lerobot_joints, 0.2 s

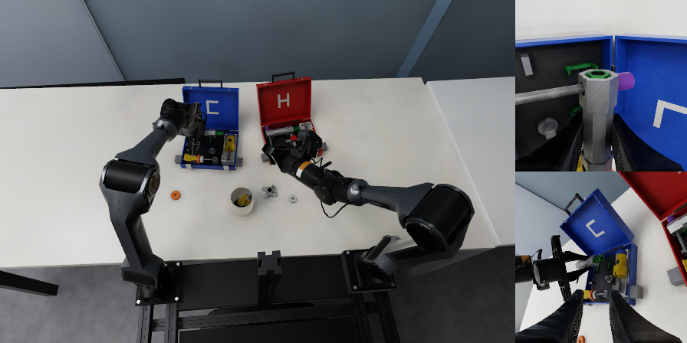R joints 41 84 -31 4 -28 57, 303 -36 182, 72 59 -38, 5 -59 -81, 23. L joints -12 111 -81 1 41 -98, 452 179 75, 46 -12 -88, 87 -13 48, 24. Camera -153 26 922, 47 -3 -88, -5 -100 0
{"right_j1.pos": 41.1, "right_j2.pos": 84.2, "right_j3.pos": -30.7, "right_j4.pos": 4.2, "right_j5.pos": -27.7, "right_j6.pos": 57.3, "right_grip.pos": 23, "left_j1.pos": -12.1, "left_j2.pos": 110.7, "left_j3.pos": -81.3, "left_j4.pos": 0.5, "left_j5.pos": 41.5, "left_j6.pos": -97.6, "left_grip.pos": 24}

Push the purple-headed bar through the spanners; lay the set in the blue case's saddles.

{"right_j1.pos": 41.1, "right_j2.pos": 84.2, "right_j3.pos": -30.7, "right_j4.pos": 4.2, "right_j5.pos": -27.7, "right_j6.pos": 57.4, "right_grip.pos": 23, "left_j1.pos": -12.6, "left_j2.pos": 114.5, "left_j3.pos": -80.9, "left_j4.pos": 6.6, "left_j5.pos": 36.9, "left_j6.pos": -106.1, "left_grip.pos": 10}
